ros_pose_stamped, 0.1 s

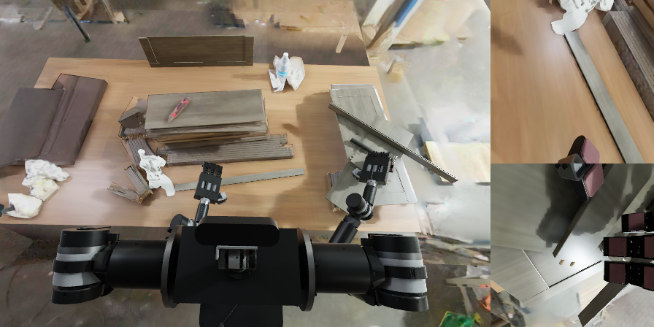R 496 -680 178, 69 15 -71, 34 -93 13, 47, tips -30 92 156, -11 155 180, -33 158 140, -33 177 114. L 389 160 127, 31 -64 -70, -76 -62 22, 115, tips -31 -92 164, 51 -214 208, 45 -240 183, 40 -258 152. Camera -38 -15 1370, 43 1 -90, 2 -100 0
right_pose: {position: {x: 0.4956, y: -0.6797, z: 0.1777}, orientation: {x: -0.905, y: -0.185, z: -0.384, w: 0.006}}
right_gripper: {position: 0.0468}
right_thumb: {thumb_x: -0.0304, thumb_y: 0.0920, thumb_z: 0.1564}
right_index: {index_x: -0.0111, index_y: 0.1553, index_z: 0.1804}
right_middle: {middle_x: -0.0330, middle_y: 0.1580, middle_z: 0.1402}
right_ring: {ring_x: -0.0332, ring_y: 0.1772, ring_z: 0.1139}
left_pose: {position: {x: 0.3885, y: 0.1599, z: 0.1274}, orientation: {x: 0.850, y: -0.357, z: 0.290, w: 0.254}}
left_gripper: {position: 0.1146}
left_thumb: {thumb_x: -0.0314, thumb_y: -0.0923, thumb_z: 0.1641}
left_index: {index_x: 0.0507, index_y: -0.2136, index_z: 0.2084}
left_middle: {middle_x: 0.0452, middle_y: -0.2400, middle_z: 0.1834}
left_ring: {ring_x: 0.0404, ring_y: -0.2579, ring_z: 0.1516}

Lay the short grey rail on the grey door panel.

right_pose: {position: {x: 0.4945, y: -0.6815, z: 0.1607}, orientation: {x: -0.906, y: -0.185, z: -0.380, w: 0.006}}
right_gripper: {position: 0.0455}
right_thumb: {thumb_x: -0.0298, thumb_y: 0.0923, thumb_z: 0.1562}
right_index: {index_x: -0.0111, index_y: 0.1553, index_z: 0.1805}
right_ring: {ring_x: -0.0335, ring_y: 0.1773, ring_z: 0.1140}
left_pose: {position: {x: 0.3883, y: 0.1602, z: 0.1276}, orientation: {x: 0.851, y: -0.357, z: 0.290, w: 0.255}}
left_gripper: {position: 0.1144}
left_thumb: {thumb_x: -0.0311, thumb_y: -0.0925, thumb_z: 0.1640}
left_index: {index_x: 0.0508, index_y: -0.2136, index_z: 0.2083}
left_middle: {middle_x: 0.0459, middle_y: -0.2401, middle_z: 0.1834}
left_ring: {ring_x: 0.0402, ring_y: -0.2578, ring_z: 0.1516}
